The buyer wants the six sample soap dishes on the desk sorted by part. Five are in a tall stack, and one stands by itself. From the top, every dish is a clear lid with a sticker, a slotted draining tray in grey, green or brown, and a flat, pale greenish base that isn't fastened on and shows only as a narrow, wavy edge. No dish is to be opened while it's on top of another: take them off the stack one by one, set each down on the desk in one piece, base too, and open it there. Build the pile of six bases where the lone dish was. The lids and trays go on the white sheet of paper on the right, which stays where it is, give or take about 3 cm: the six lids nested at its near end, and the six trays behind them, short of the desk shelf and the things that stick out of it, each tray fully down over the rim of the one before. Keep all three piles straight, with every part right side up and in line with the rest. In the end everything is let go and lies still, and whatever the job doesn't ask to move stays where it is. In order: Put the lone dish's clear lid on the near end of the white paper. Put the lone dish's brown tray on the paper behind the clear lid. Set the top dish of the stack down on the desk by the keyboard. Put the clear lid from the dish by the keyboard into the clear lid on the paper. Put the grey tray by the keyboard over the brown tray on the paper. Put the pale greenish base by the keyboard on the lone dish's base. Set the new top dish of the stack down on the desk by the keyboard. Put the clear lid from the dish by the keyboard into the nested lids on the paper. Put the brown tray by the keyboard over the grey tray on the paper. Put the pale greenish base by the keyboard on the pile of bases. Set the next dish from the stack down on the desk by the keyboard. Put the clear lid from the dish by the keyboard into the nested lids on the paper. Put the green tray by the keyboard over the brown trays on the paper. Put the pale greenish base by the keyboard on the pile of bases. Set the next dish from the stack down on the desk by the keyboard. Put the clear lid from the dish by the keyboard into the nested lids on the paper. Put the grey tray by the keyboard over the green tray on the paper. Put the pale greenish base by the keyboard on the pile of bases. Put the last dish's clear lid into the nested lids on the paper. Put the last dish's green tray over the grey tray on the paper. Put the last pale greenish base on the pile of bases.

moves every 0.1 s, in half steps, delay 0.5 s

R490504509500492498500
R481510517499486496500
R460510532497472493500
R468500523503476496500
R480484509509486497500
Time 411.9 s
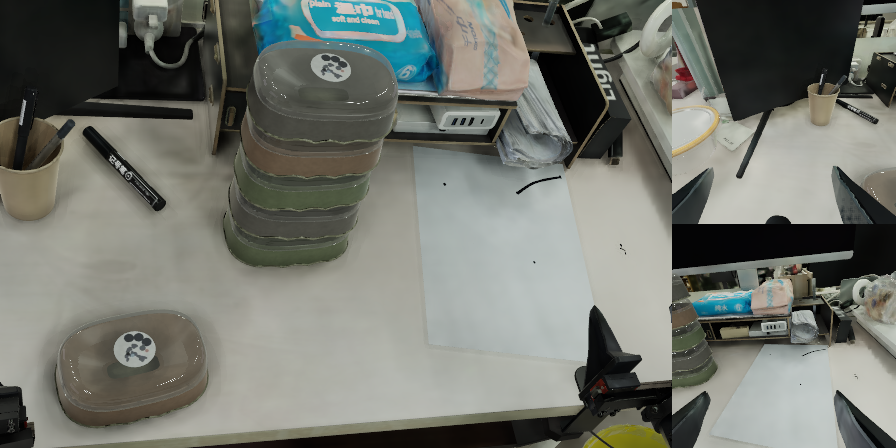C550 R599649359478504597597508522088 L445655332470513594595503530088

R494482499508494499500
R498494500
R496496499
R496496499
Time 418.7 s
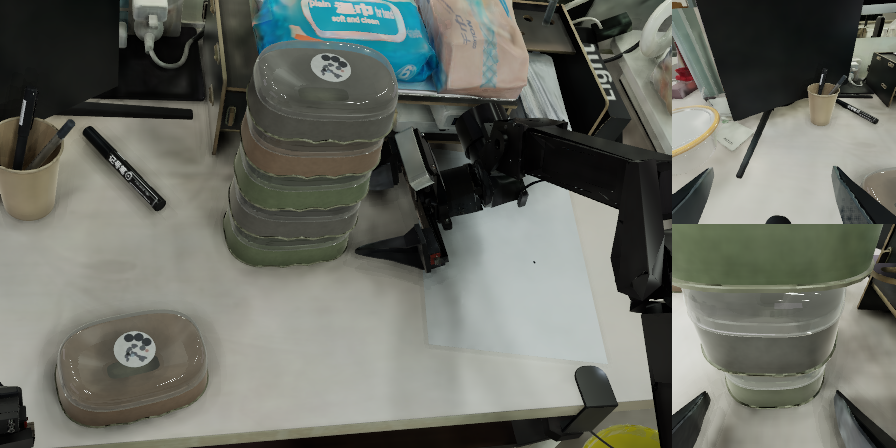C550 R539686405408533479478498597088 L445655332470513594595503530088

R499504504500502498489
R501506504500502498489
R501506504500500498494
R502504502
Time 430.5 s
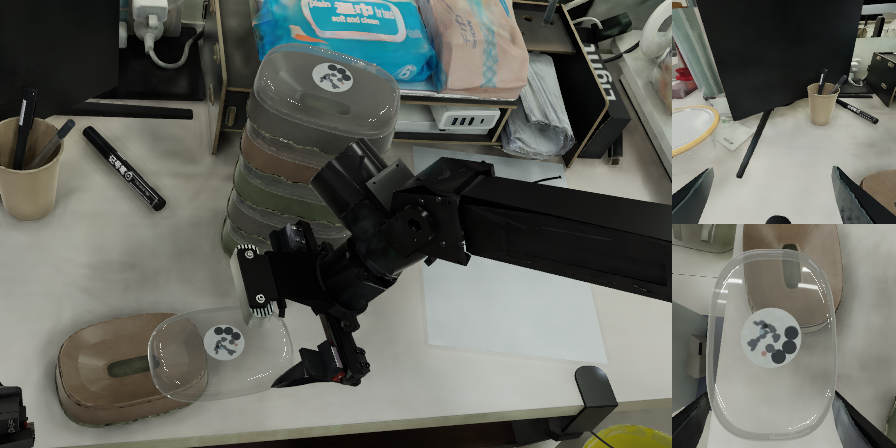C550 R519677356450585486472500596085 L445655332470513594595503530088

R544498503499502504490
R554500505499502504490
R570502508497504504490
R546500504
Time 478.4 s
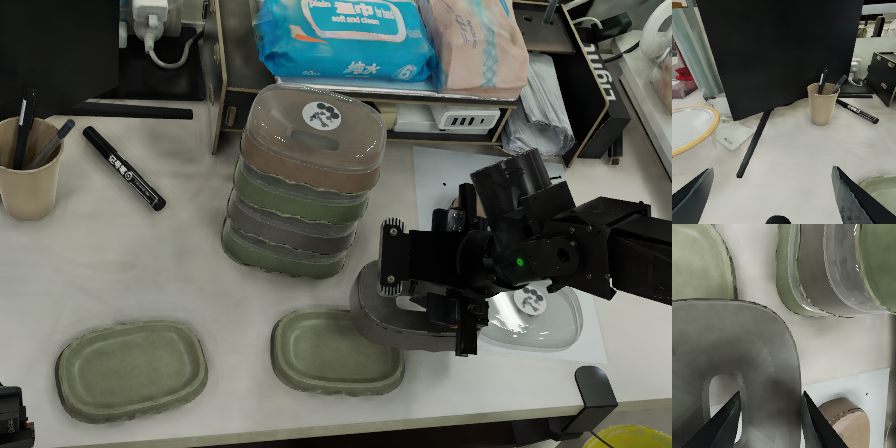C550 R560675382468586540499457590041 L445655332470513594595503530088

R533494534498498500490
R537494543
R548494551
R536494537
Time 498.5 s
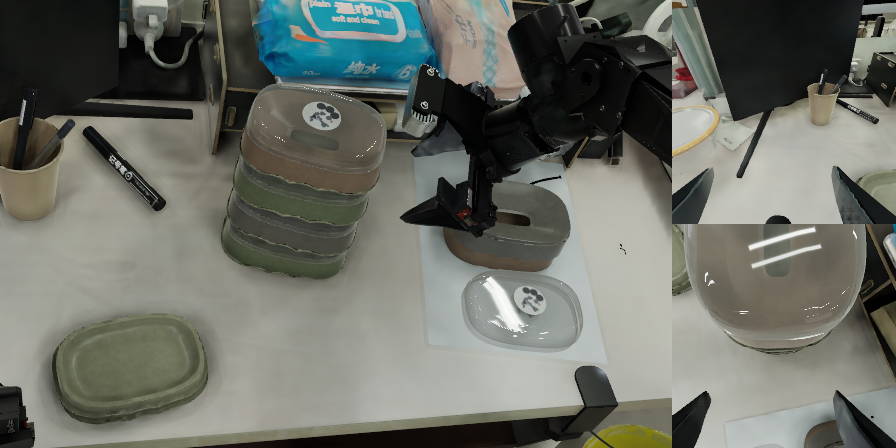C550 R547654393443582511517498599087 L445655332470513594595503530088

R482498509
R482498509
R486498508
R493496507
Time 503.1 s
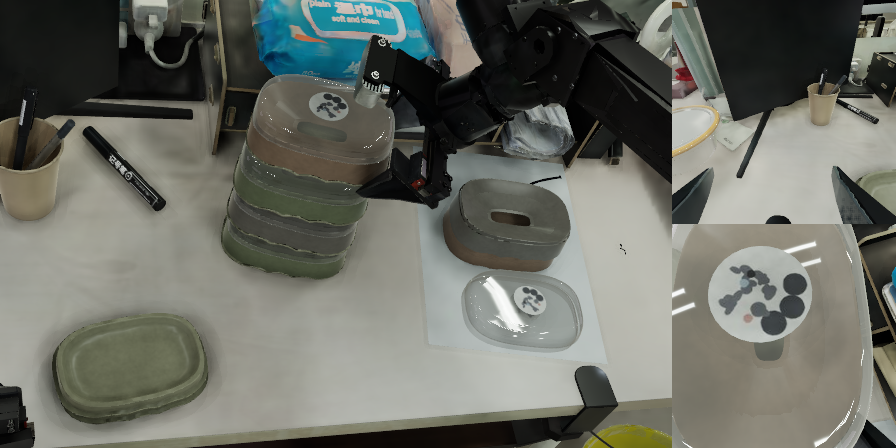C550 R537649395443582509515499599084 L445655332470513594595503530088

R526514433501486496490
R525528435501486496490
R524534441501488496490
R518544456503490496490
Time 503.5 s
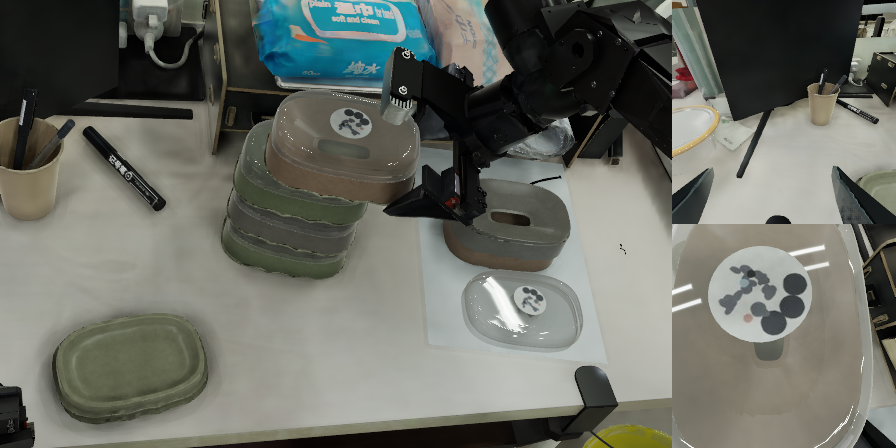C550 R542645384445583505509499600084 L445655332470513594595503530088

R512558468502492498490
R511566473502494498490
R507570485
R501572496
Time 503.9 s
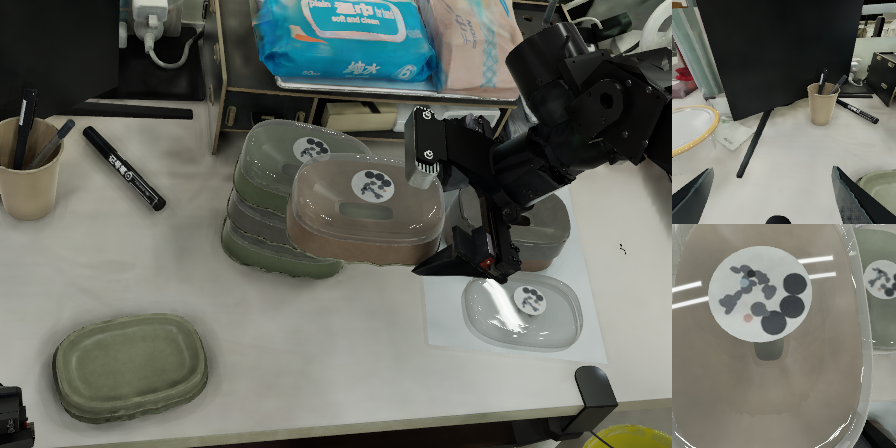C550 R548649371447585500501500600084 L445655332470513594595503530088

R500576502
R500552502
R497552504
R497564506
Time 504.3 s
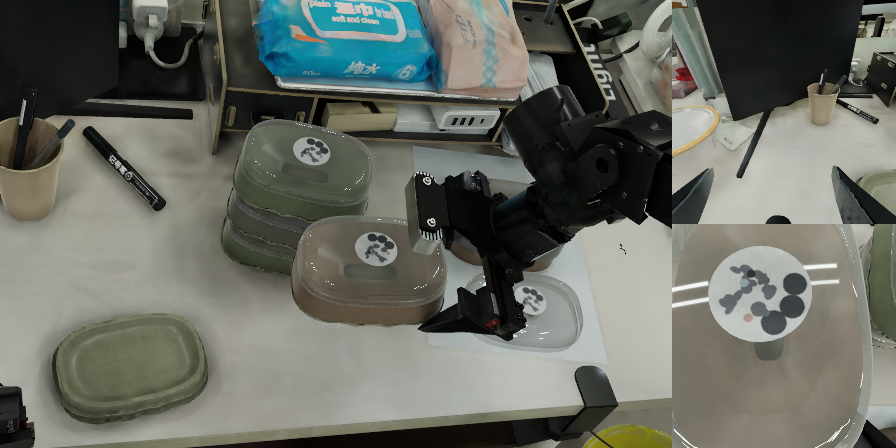C550 R551661363448585498496501600084 L445655332470513594595503530088

R500578502
R500570502
R497562504
R499544504
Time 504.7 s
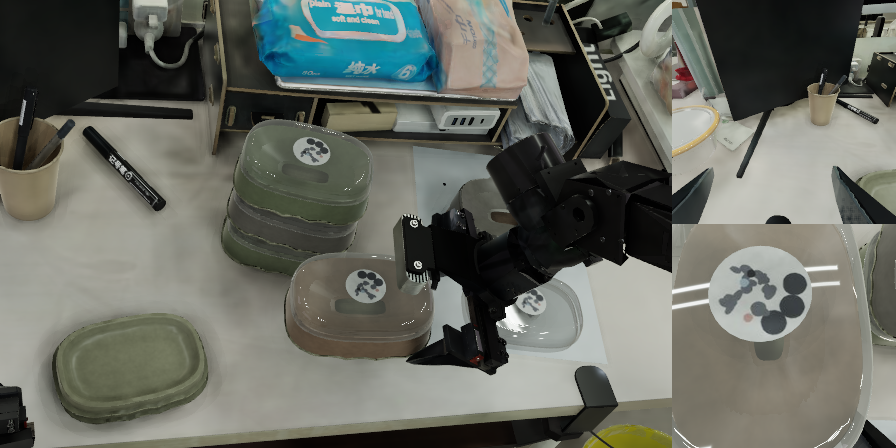C550 R551671363447585498496500600084 L445655332470513594595503530088

R500528502
R500514502
R502512498
R503510496
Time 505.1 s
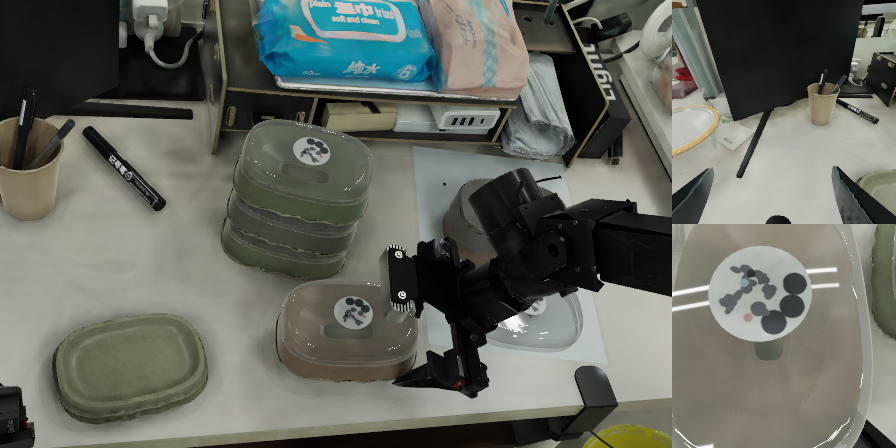C550 R551684363448585498496500600084 L445655332470513594595503530088

R503508496
R502508498498498498514
R502508498498498498505
R503506496
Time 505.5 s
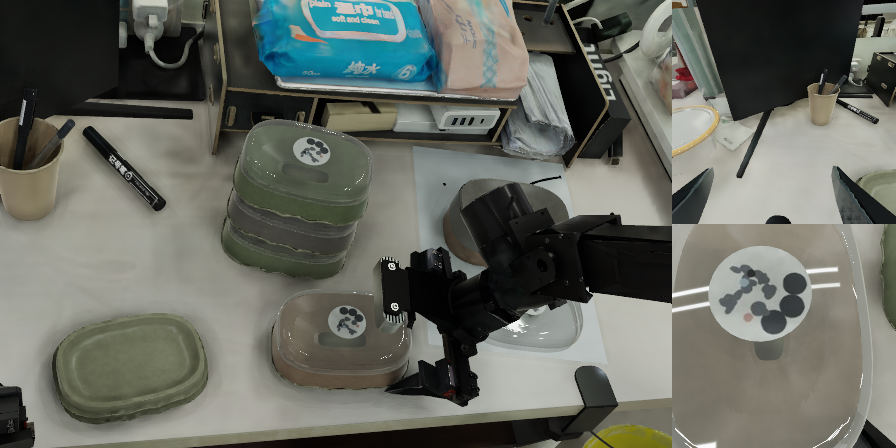C550 R551688364447585499496499600084 L445655332470513594595503530088

R502502498
hold
R502502498
R506504499
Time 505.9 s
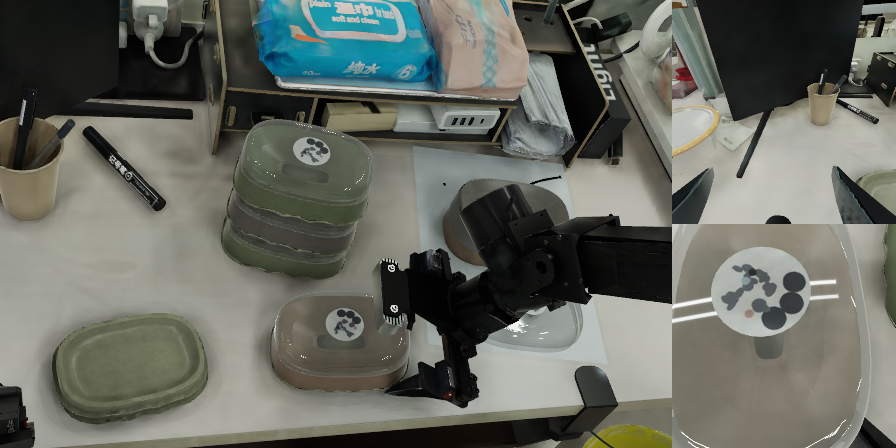C550 R551689364447585499496499600086 L445655332470513594595503530088

R510502500
R506486499
R503470496
R484454497500498502500
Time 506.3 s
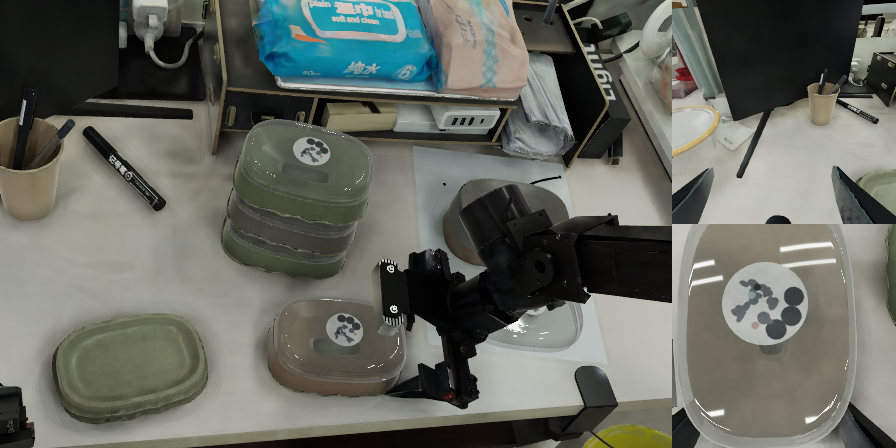C550 R551689363447585498495499600087 L445655332470513594595503530088

R470450499501498506500
R476468496
R490486496
R498496498
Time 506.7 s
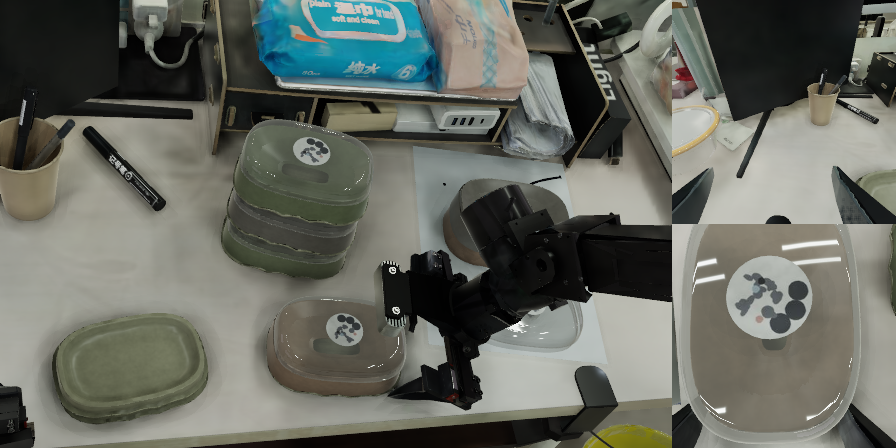C550 R552688363448585498495500600087 L445655332470513594595503530088

R498496500
R498496500
R498496500
R498496500
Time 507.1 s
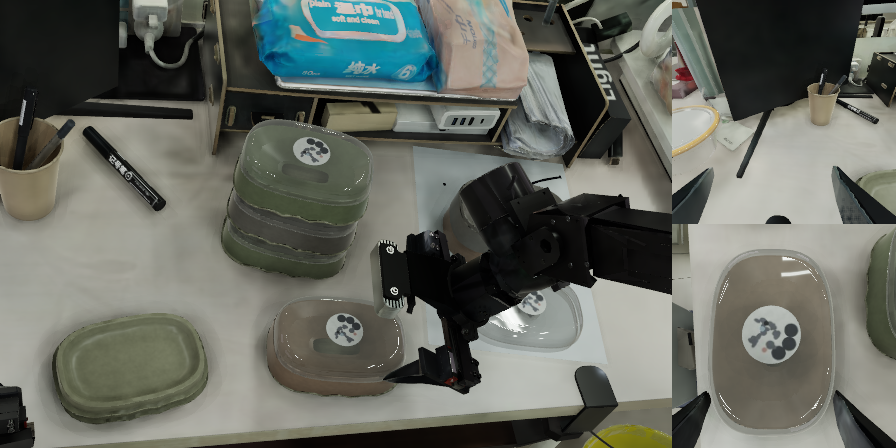C550 R548681363446584498493498600087 L445655332470513594595503530088

hold
hold
hold
hold
R500500500500500500487
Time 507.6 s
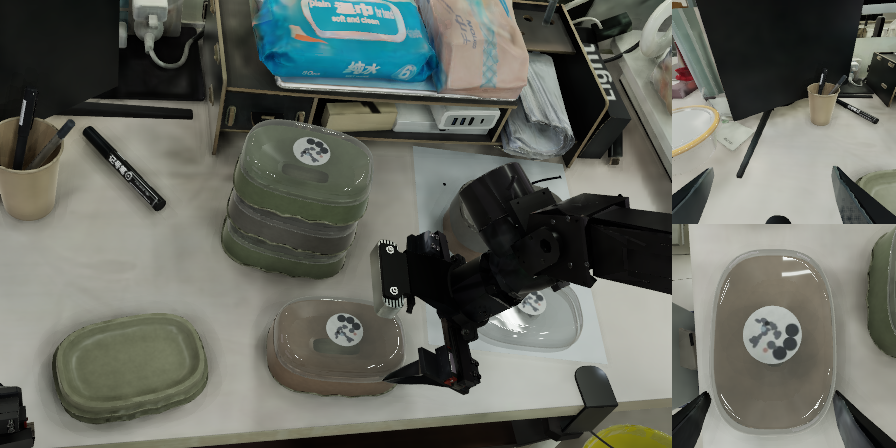C550 R548681363446584498494499600087 L445655332470513594595503530088

R500500500500500500487
R500500500500500500492
R500500500500500500493
R500500500500500500493
R500500500500500500493
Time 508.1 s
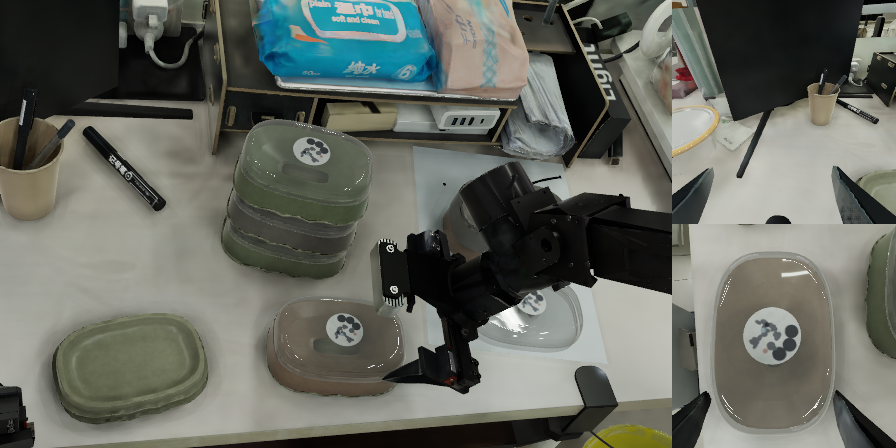C550 R548681363446584498494499600085 L445655332470513594595503530088

R500494500
R500490500
R500482500
R500478500
R511474504
R523472506
R549484512
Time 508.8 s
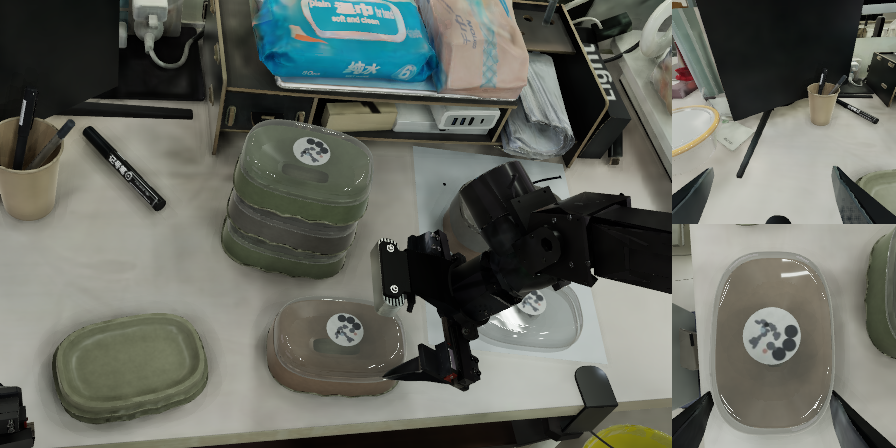C550 R548680363446584498494499600082 L445655332470513594595503530088

R567498522
R562506519500500498490
R560506516
R564506517
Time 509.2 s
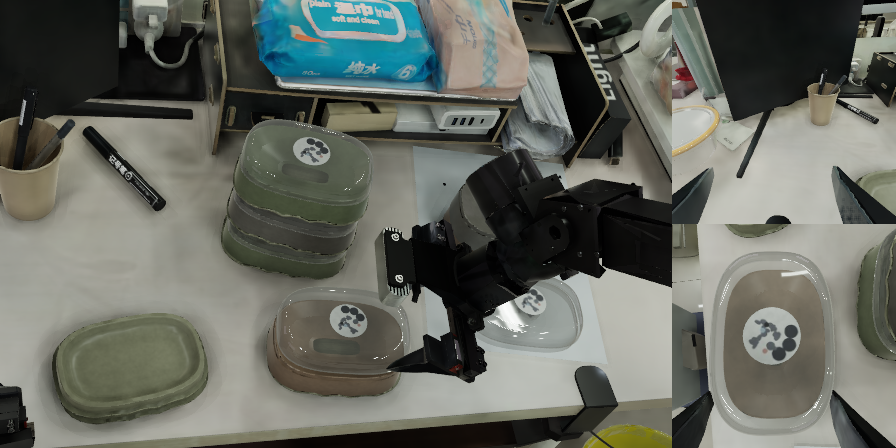C550 R549676363446584498494499600082 L445655332470513594595503530088

R570508518498498500504
R570508520
R572508518500498500490
R568508518
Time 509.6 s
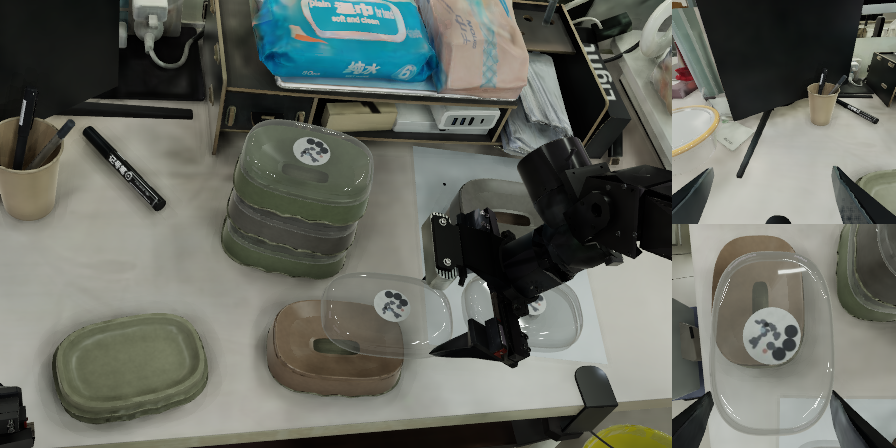C550 R560674368446584499496499600082 L445655332470513594595503530088

R568510518498498500504
R570510518
R570508516498498500490
R560506514
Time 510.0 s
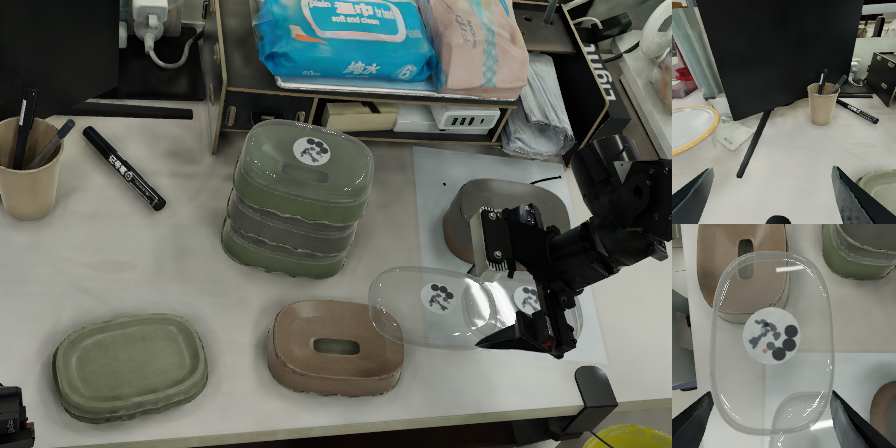C550 R573675372446584500498499600082 L445655332470513594595503530088

R549506510500498500504
R541506507
R534506504498498500490
R526506502
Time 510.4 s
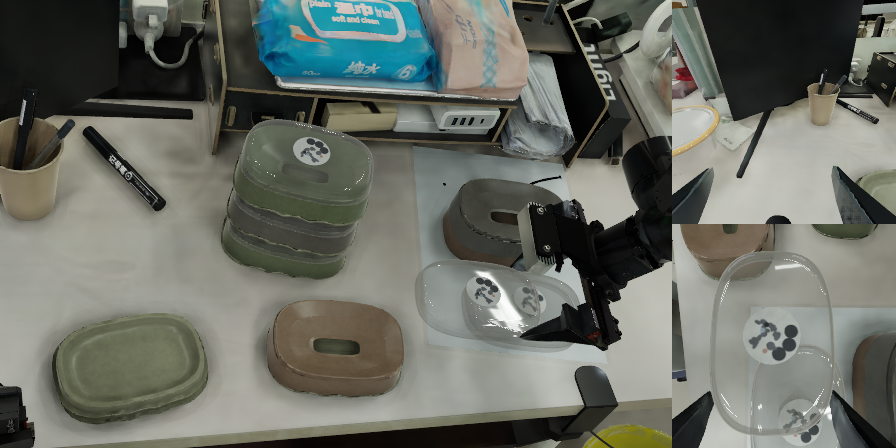C550 R586676377446584500498499600082 L445655332470513594595503530088

R518506501498498502504
R516510501
R514510500496500501490
R513510498
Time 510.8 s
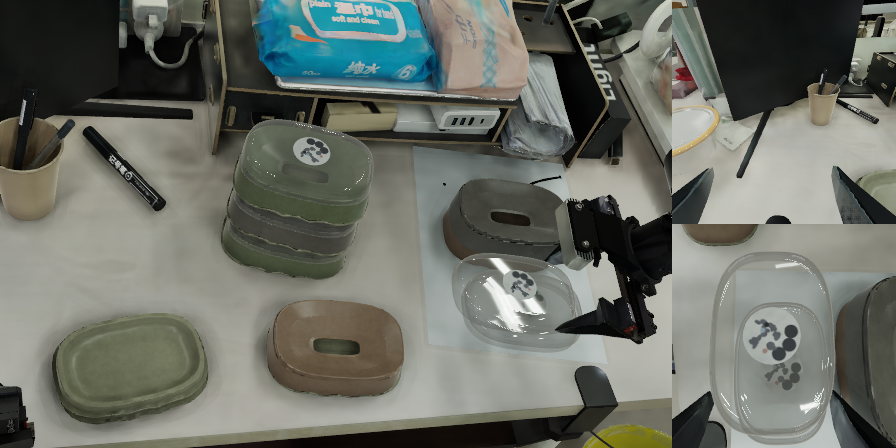C550 R596676381447585502499497600082 L445655332470513594595503530088

R513510498498498500504
R514512498
R512510500498498500490
R507508497
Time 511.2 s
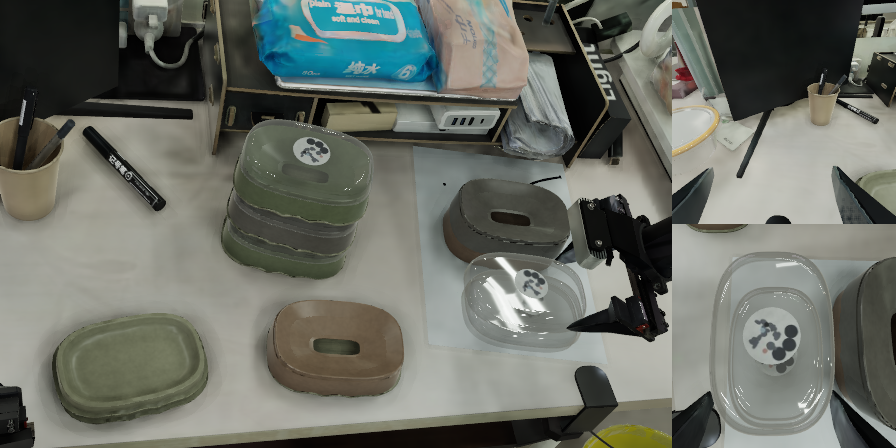C550 R599677382447584502498497600082 L445655332470513594595503530088

R503506494498500500504
R503506494
R503506494498500500490
R503504496
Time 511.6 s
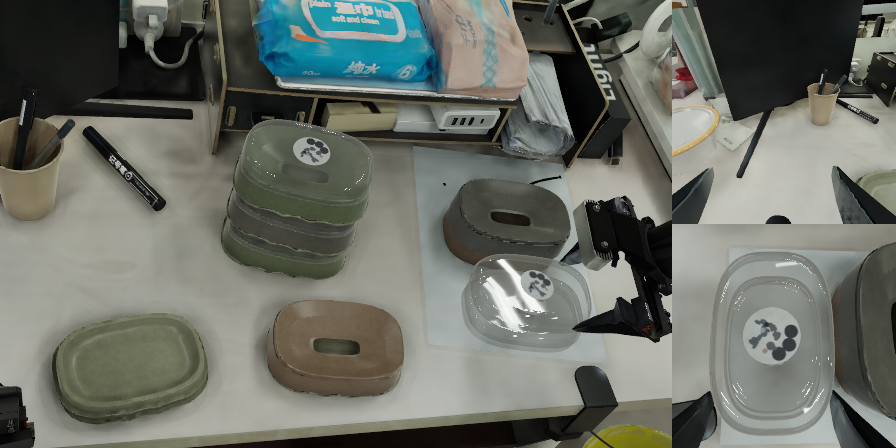C550 R601678382446584501498497600082 L445655332470513594595503530088

R501504496498500500504
R501504496
R500502498498500500490
hold
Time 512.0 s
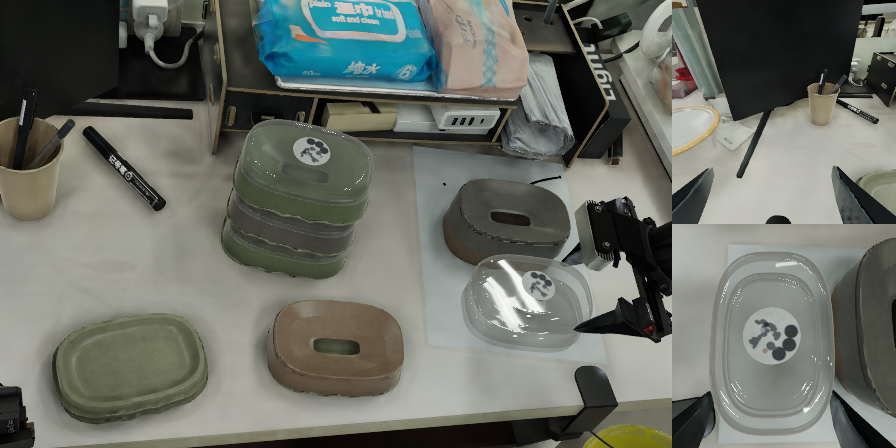C550 R602678382446584501498497600082 L445655332470513594595503530088

R500500498498500500504
R500500500
R502500500500500500490
hold
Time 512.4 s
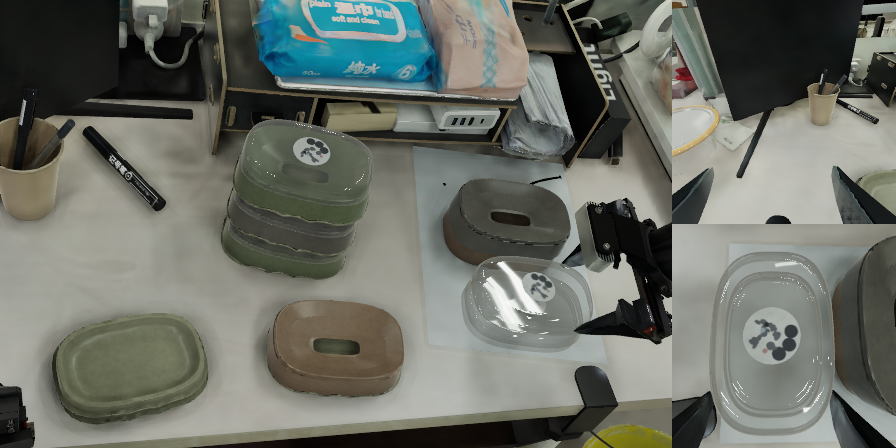C550 R602679382446584501498498600082 L445655332470513594595503530088

R502506500500500500504
R500512500
R500512500500500500490
R500514500
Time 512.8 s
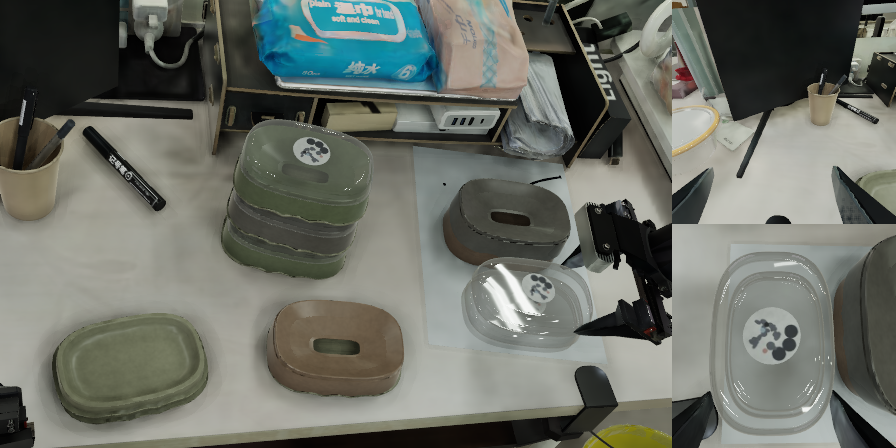C550 R602679382446584500498499600082 L445655332470513594595503530088

R500516502500500500504
R500516500
R500508500500500500514
R500504500502500500507
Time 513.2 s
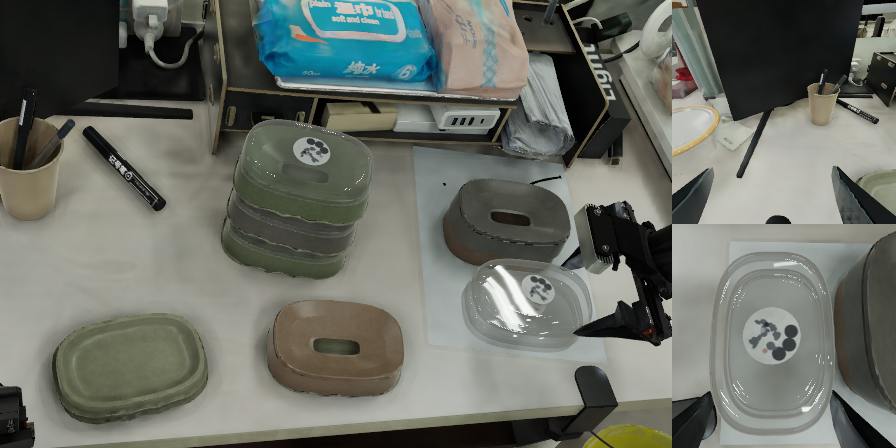C550 R602680382446584500498499600082 L445655332470513594595503530088

R500502500502500500505
hold
hold
hold
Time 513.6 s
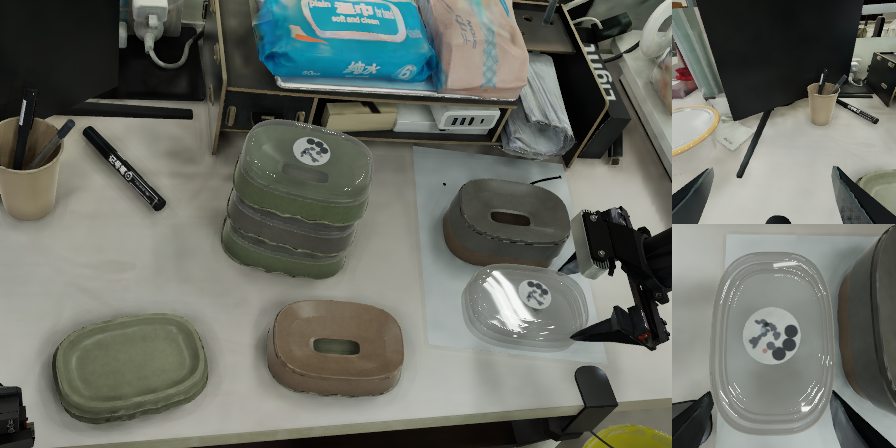C550 R602682382446584500498499600082 L445655332470513594595503530088

hold
hold
hold
hold
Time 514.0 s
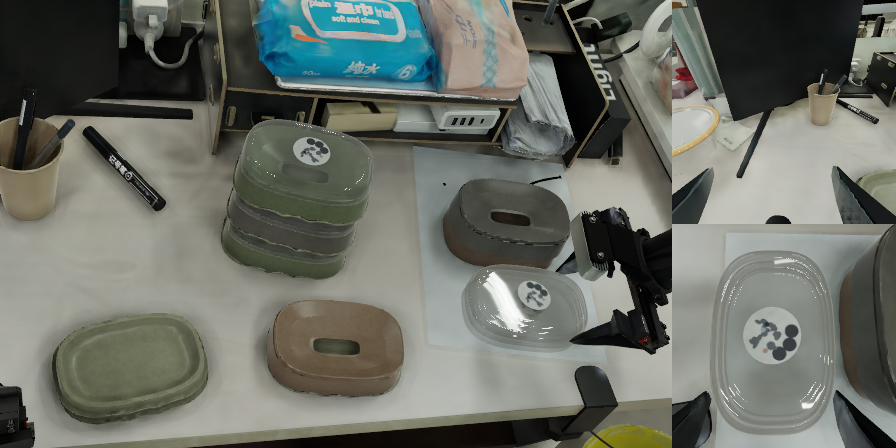C550 R602682382446584500498499600087 L445655332470513594595503530088

R508482501
R516466501
R506460499
R493464495500498498500
R462480487505500497495
R438490483509500493495
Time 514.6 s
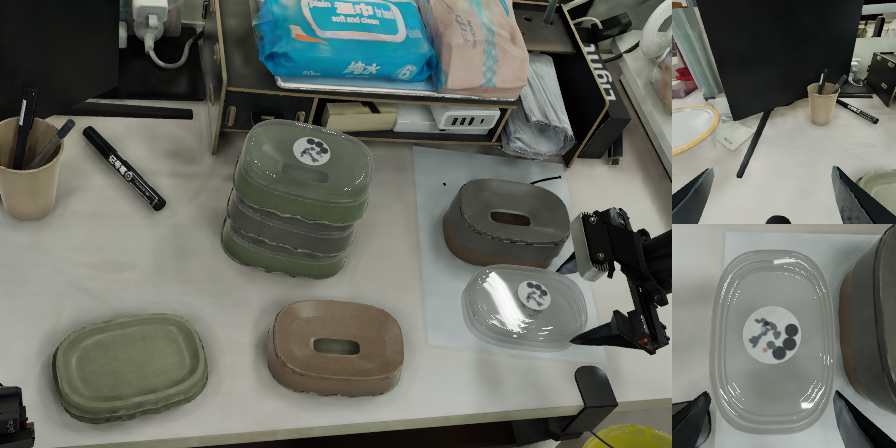C550 R602682382446584500498498600087 L445655332470513594595503530088

R443500488509502493500
R446502493512504492493
R441502492514506492493
R431500490514504492500
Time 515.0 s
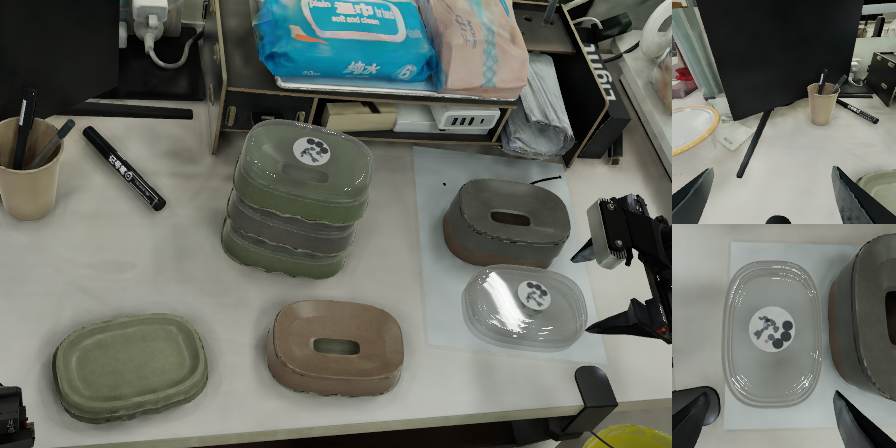C550 R603676382447584502498496600087 L445655332470513594595503530088

R454500498509504493500
R456502497509506493493
R444502493514506492493
R429500490515504493500
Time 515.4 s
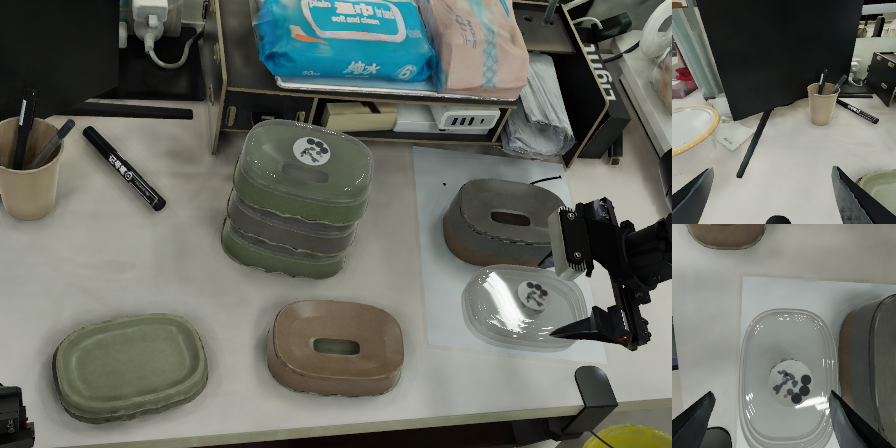C550 R591675377449586507497491600079 L445655332470513594595503530088

R454500498511506494500
R456500498511508494494
R444500494514506492494
R426498491515504493500
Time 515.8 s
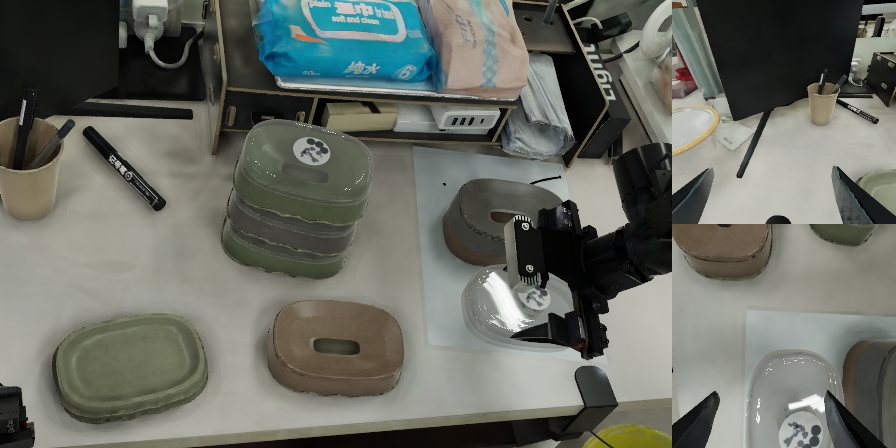C550 R580675375453587513497484599073 L445655332470513594595503530088

R453498500513506496500
R455500500513508496493
R444500496515506494493
R428498492515504494500
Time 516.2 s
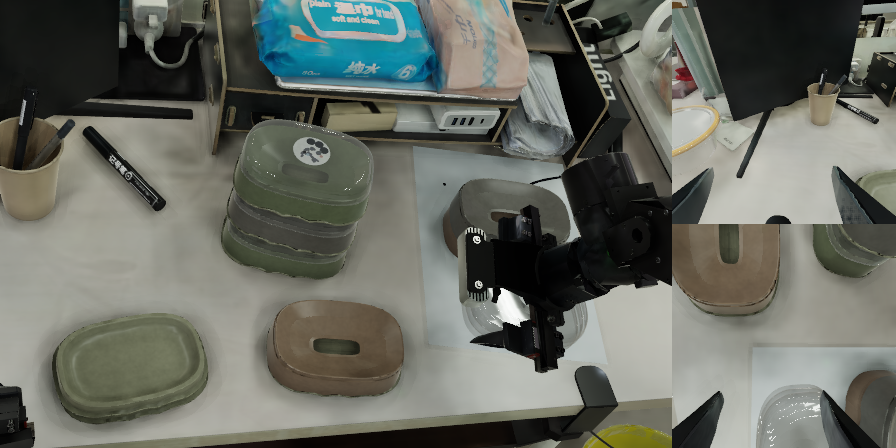C550 R567676371457588520496476597066 L445655332470513594595503530088

R452500498511506496500
R463498504511508496493
R462496506511506496493
R461496503511504498500
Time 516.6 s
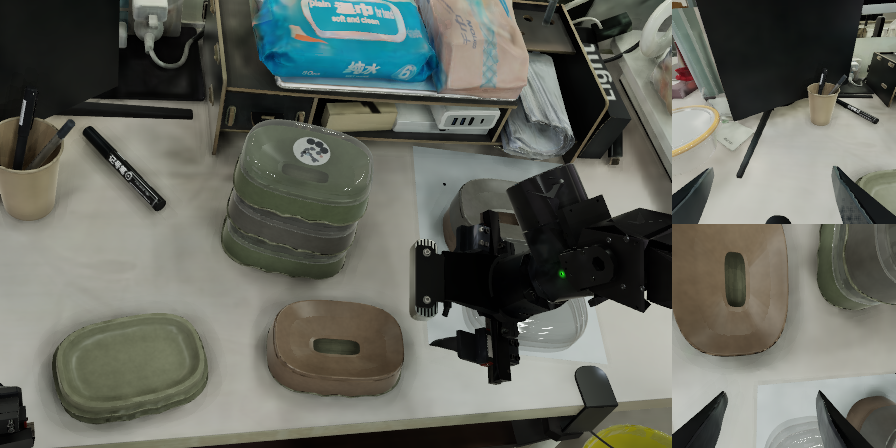C550 R558676369460588526495470595061 L445655332470513594595503530088

R469496505511504498500
R475496506509506497500
R479496506508506499500
R481496507506504499500
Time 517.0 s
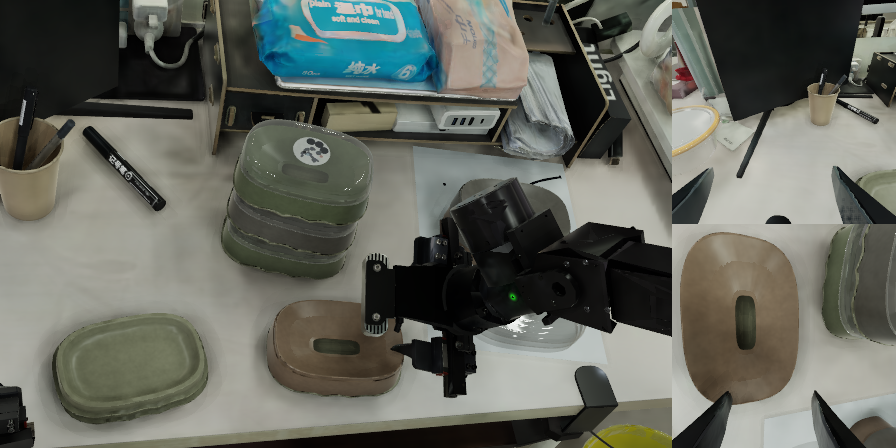C550 R549676367463588531494465593054 L445655332470513594595503530088

R481496507506504499500
R481498505506504499500
R483498505506504499500
R486496508506504501500
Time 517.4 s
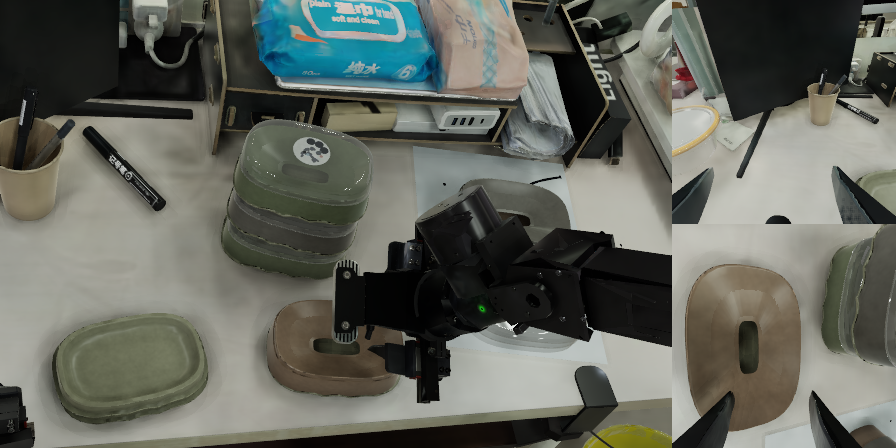C550 R544676366465587534494461592052 L445655332470513594595503530088

R490496510506504501500
R494496509
R494496509
R496496510
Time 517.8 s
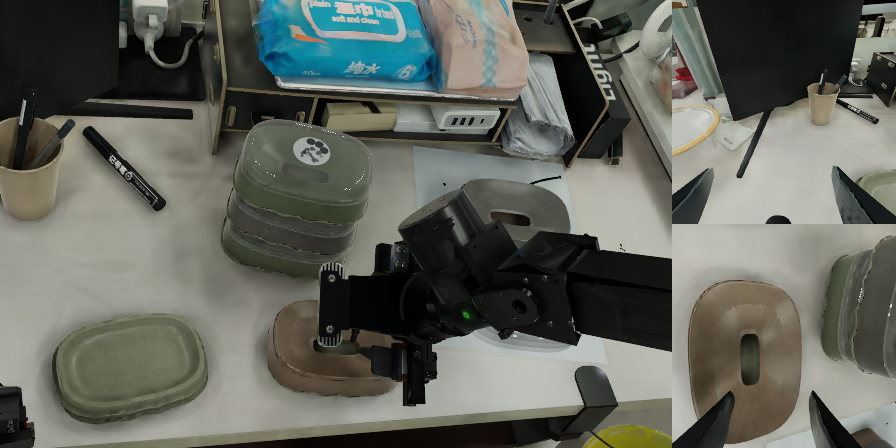C550 R541676365466587536494460591052 L445655332470513594595503530088

R494496509
R497496506
R497498504
hold
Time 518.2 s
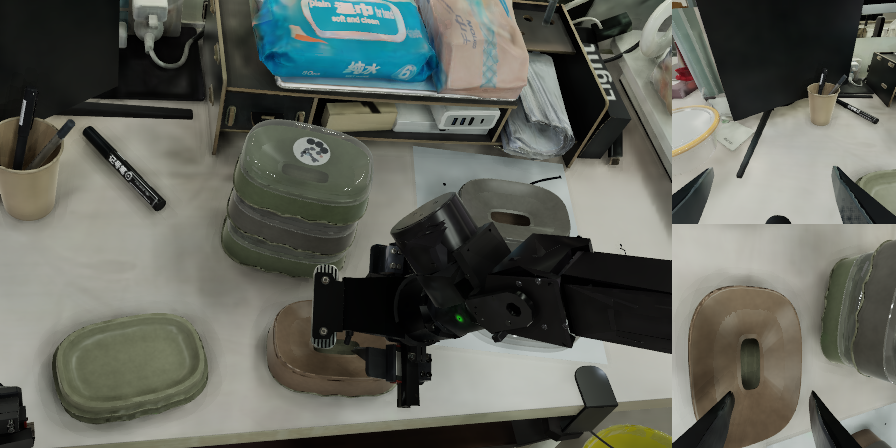C550 R540676365467587537494459591052 L445655332470513594595503530088

hold
hold
hold
R491514507
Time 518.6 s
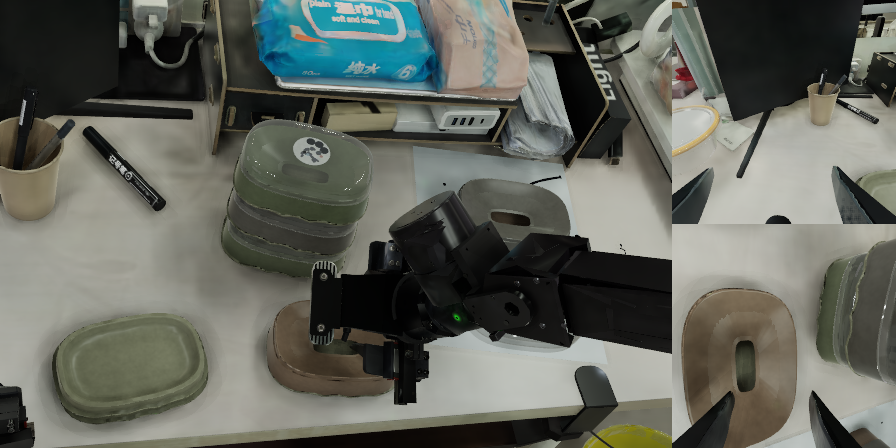C550 R540676366467586539495458590052 L445655332470513594595503530088

R483528513
R483538517
R484538520
R490534521
R495530519
R498516512
R500506502
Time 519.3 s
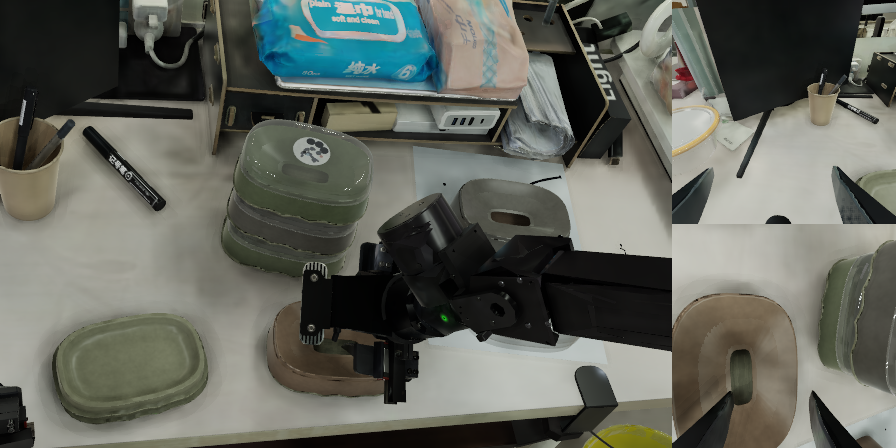C550 R537680368467586538495458590052 L445655332470513594595503530088

hold
hold
R501502496498498502474
R501502496498498502474
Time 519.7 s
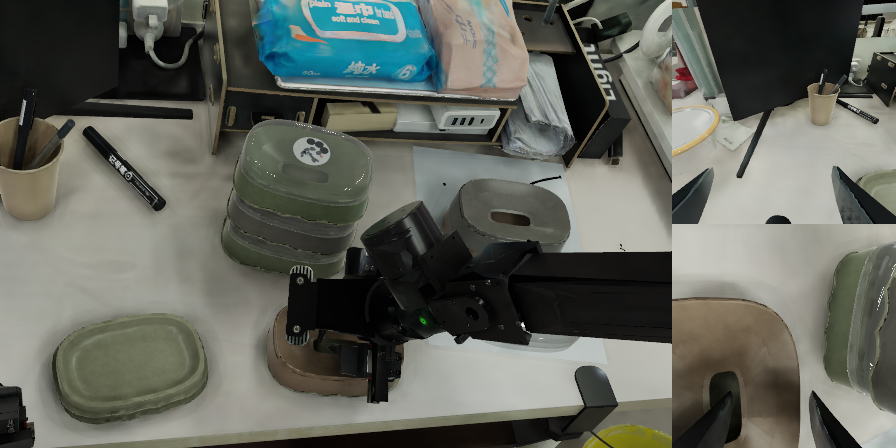C550 R536686371467586539496457590052 L445655332470513594595503530088

R500502498498498500486
R500502498498498500487
R500500498498498500487
R500496498
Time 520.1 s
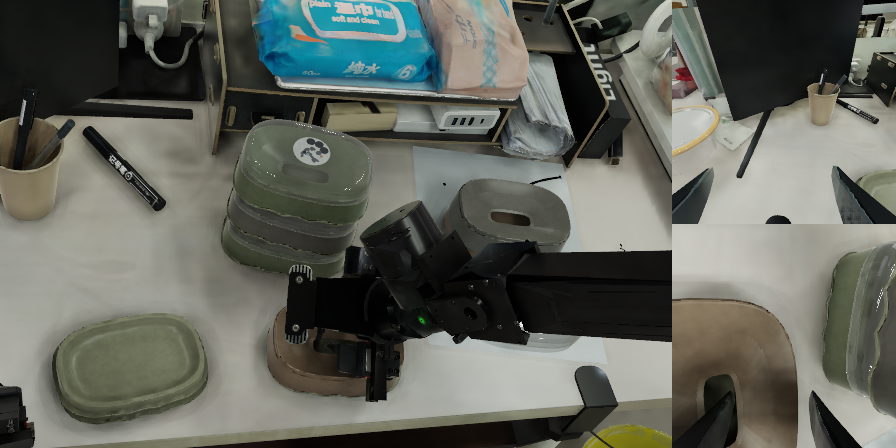C550 R536686371467586539496457590041 L445655332470513594595503530088

R500492498
R502482498
R500474500
R499466504
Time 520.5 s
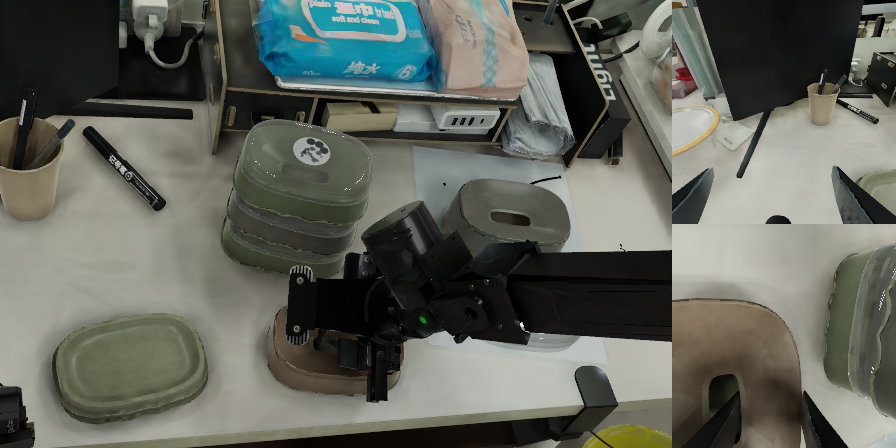C550 R536686371466586539496457590041 L445655332470513594595503530088

R499464504
R517460509
R532456516
R553464523502502500490
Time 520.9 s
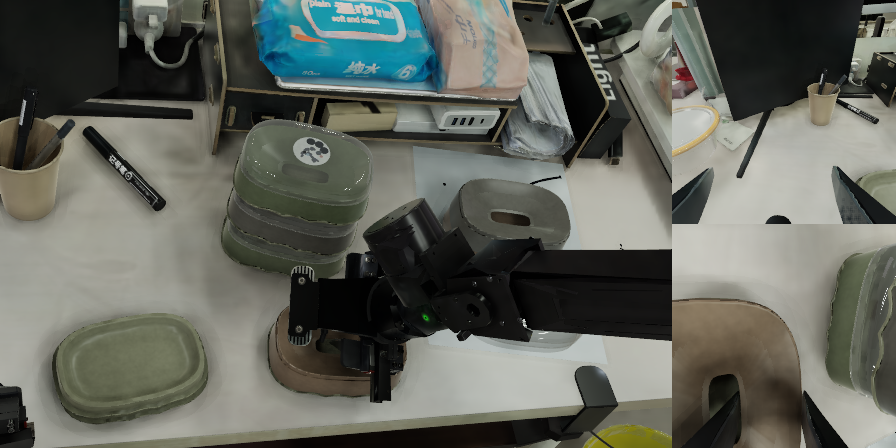C550 R537685370467587537495459591041 L445655332470513594595503530088

R564474529
R570484528
R548490518
R545488520500498498490
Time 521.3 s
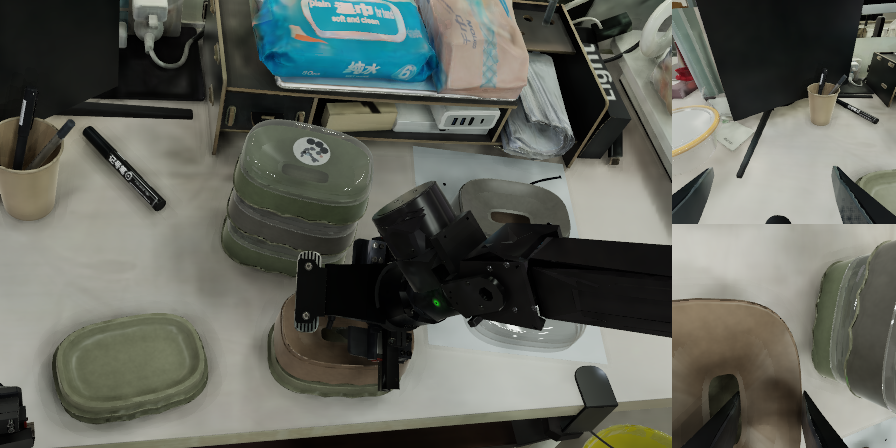C550 R538679371466586537494459591041 L445655332470513594595503530088

R551486525
R565482535500500498490
R548484527
R541482531
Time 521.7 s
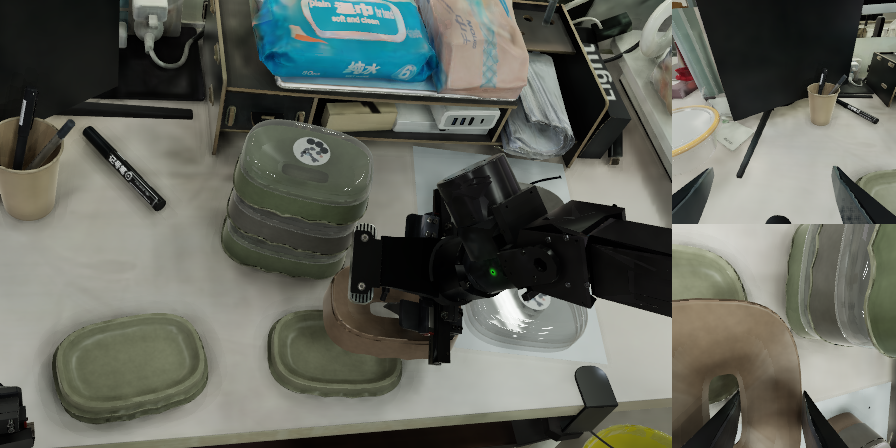C550 R550674377467586539497458591041 L445655332470513594595503530088

R544482538502498500490
R557480548
R541490533
R537490535
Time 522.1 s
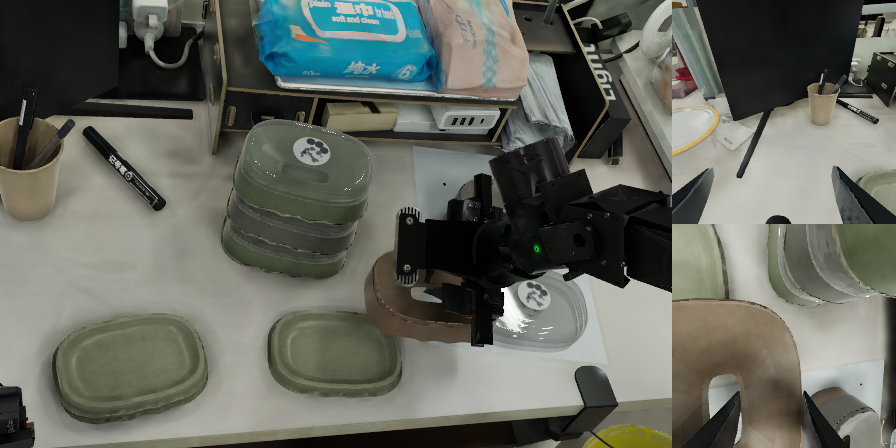C550 R562672383468587539498458591041 L445655332470513594595503530088

R541490544500498500490
R548488551
R538492537
R527500529
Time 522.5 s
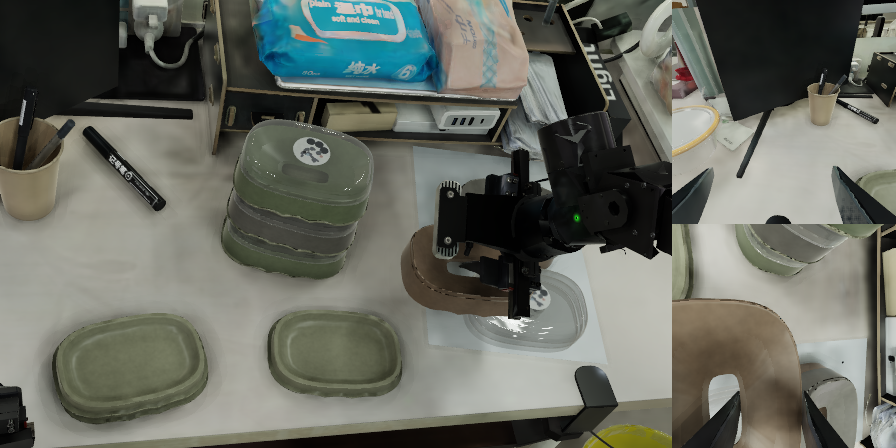C550 R570669389468586540498457590041 L445655332470513594595503530088

R522504526
R522506526498500500490
R521504522
R515502517
